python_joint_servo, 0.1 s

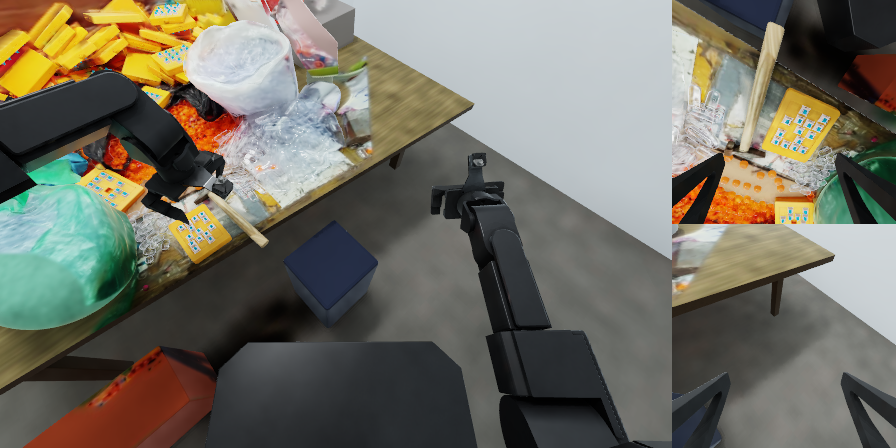R joints -6 9 1 -85 -1 0 35, 608 -271 71, 83 -9 -55, -1 -99 14, 99. L joints 59 -45 -72 78 20 -79 -39, 535 291 125, -1 0 -100, -92 40 1, 99. Torso joints 200. Base. Camera 221 27 584, 49 -2 -87, -1 -100 2
right.servo_j([-0.103, 0.154, 0.009, -1.492, -0.014, -0.004, 0.609])
right.gripper.move(0.099)
left.servo_j([1.029, -0.790, -1.258, 1.364, 0.356, -1.371, -0.688])
left.gripper.move(0.099)
torso.move(0.200)
base.move(0.000, 0.000, 0.000)

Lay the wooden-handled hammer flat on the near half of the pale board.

base.move(0.007, 0.007, -0.011)
